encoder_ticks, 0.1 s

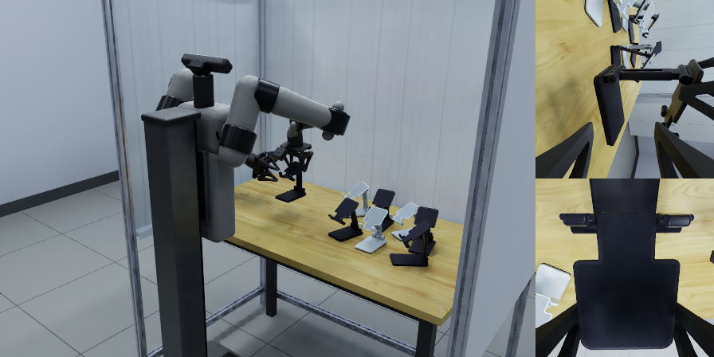R joints -63 33 -64 -101 -37 -29 -77, 439 -4 186, 17 1 -99, 4 100 1, 67. L joints -51 42 -66 -64 95 50 -57, 440 100 132, 3 -97 -25, -12 -26 96, 49. Camera -1053 -1133 821, 71 61 -34, 65 -76 0
1335,2429,1319,896,1626,1718,1177,67,1467,2522,1294,1318,3125,2612,1394,49

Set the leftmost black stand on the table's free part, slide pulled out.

1328,2422,1323,899,1623,1714,1174,52,1496,2514,1301,1328,3127,2599,1368,48
